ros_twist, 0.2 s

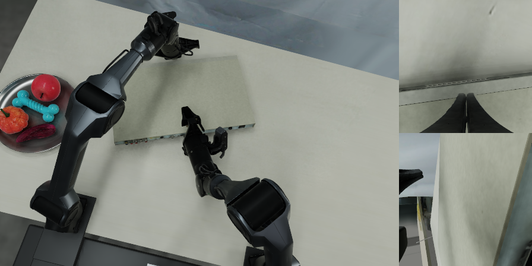R 335 44 68, 78 49 -39, -33 -22 -92, 100. L 530 146 91, 29 -8 -95, 37 -91 19, 0. Camera -1 6 953, 34 -1 -94, 28 -96 11

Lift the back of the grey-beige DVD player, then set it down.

right_twist: {linear: {x: -0.006, y: -0.006, z: -0.049}, angular: {x: -0.10, y: 0.14, z: -0.01}}
right_gripper: {position: 0.100}
left_twist: {linear: {x: 0.000, y: 0.000, z: 0.000}, angular: {x: 0.00, y: 0.00, z: 0.00}}
left_gripper: {position: 0.000}
